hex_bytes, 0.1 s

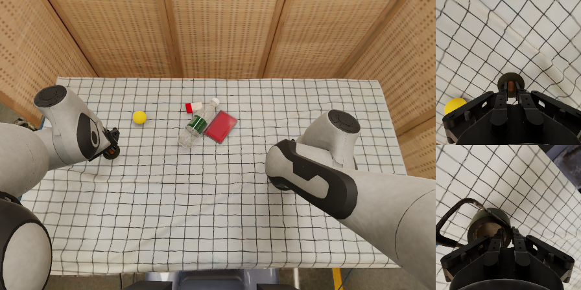R 211 754 198, -16 98 -11, -80 -20 -56, 15. L -361 787 306, 0 100 0, -79 0 -62, 13. Camera 858, 2 92 38, 100 -2 0

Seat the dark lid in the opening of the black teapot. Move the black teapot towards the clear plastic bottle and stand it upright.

7BB8417F47FB832715FFF800800800800800800FFB
